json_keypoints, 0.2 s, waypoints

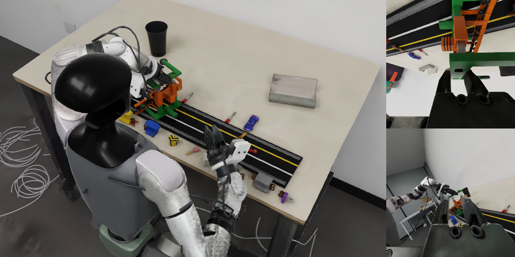R 240 -107 172, 55 75 37, 81 -37 -46, 22. L 361 128 147, 62 -16 -77, 25 97 0, 22. Camera -354 -464 923, 56 39 -73, 57 -82 0
{"right": {"points": [174.1, -197.3, 127.2, 223.0, -99.6, 181.3, 257.1, -115.1, 162.1]}, "left": {"points": [285.8, 146.7, 238.8, 365.9, 148.1, 147.0, 355.5, 107.5, 146.9]}}

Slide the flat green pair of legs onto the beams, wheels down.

{"right": {"points": [173.4, -196.9, 128.7, 223.0, -99.2, 182.0, 257.1, -115.0, 162.3]}, "left": {"points": [288.4, 150.8, 238.6, 365.8, 142.6, 146.7, 361.2, 123.1, 146.7]}}
